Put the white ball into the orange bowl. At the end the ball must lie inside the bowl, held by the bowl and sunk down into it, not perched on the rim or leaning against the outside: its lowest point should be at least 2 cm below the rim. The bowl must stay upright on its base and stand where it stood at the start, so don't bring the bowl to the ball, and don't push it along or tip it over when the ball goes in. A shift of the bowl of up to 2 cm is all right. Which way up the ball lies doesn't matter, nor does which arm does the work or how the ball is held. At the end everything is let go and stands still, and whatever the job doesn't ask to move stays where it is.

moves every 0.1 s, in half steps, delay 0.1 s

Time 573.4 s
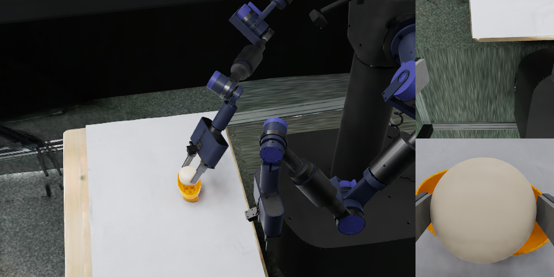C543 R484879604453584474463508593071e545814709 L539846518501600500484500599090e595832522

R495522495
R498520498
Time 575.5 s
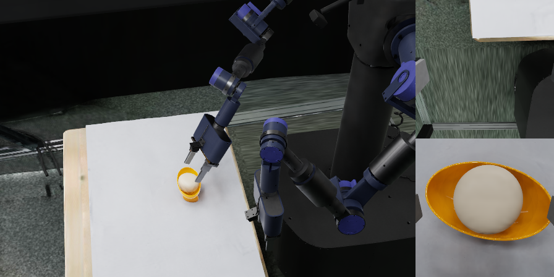C543 R487876605454584473462509592090e545815711 L539846518501600500484500599090e595832522

R515480509
R515480509
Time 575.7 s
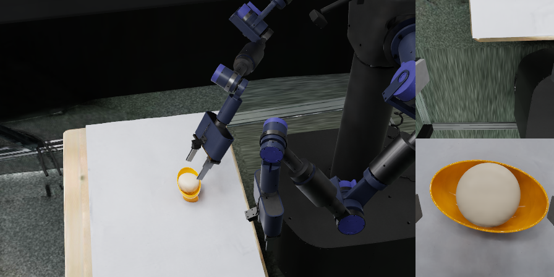C543 R489873606454584473462509592090e545816712 L539846518501600500484500599090e595832522

R513482508
R507490505
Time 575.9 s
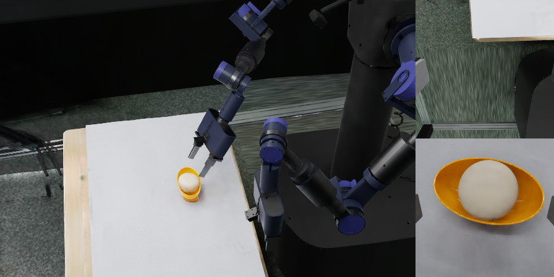C543 R491871607454584473462509592090e545816713 L539846518501600500484500599090e595832522

hold
hold
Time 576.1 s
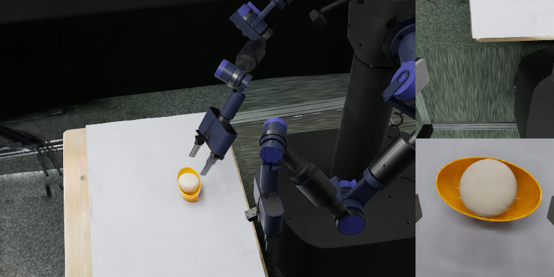C543 R491870607454584473462509592090e545816713 L539846518501600500484500599090e595832522

hold
hold
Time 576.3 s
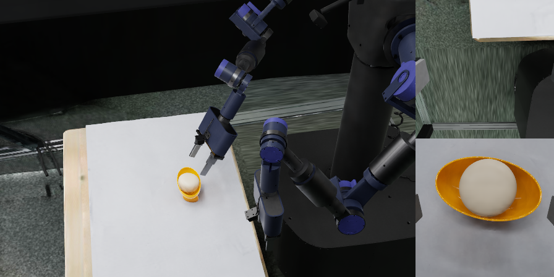C543 R491870607454584473462509592090e545816713 L539846518501600500484500599090e595832522

hold
hold
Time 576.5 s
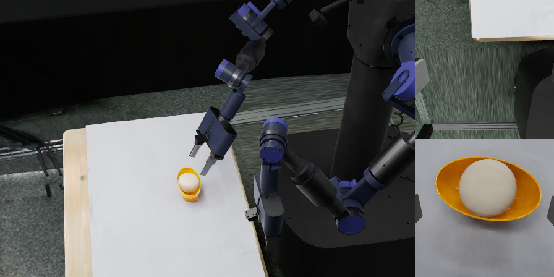C543 R491870607454584473462509592090e545816713 L539846518501600500484500599090e595832522

hold
hold
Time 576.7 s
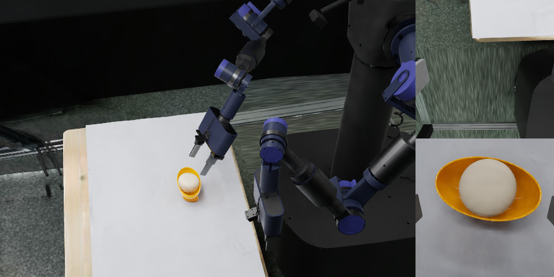C543 R491870607454584473462509592090e545816713 L539846518501600500484500599090e595832522

hold
hold
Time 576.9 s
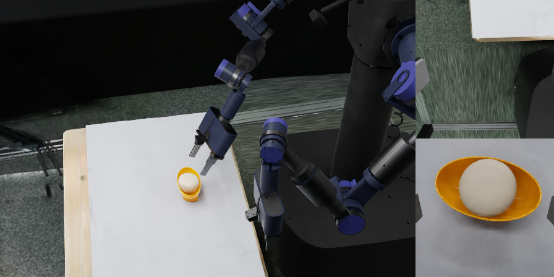C543 R491870607454584473462509592090e545816713 L539846518501600500484500599090e595832522

hold
hold
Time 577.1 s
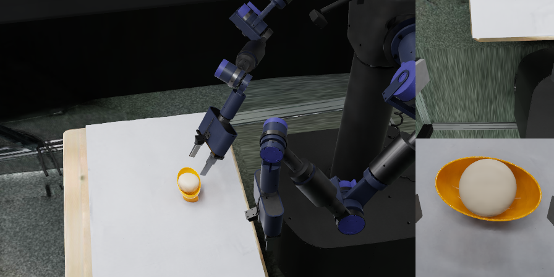C543 R491870607454584473462509592090e545816713 L539846518501600500484500599090e595832522

hold
hold
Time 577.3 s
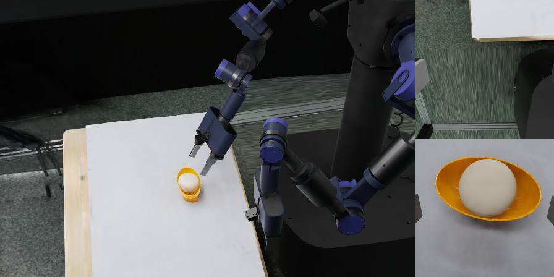C543 R491870607454584473462509592090e545816713 L539846518501600500484500599090e595832522

done
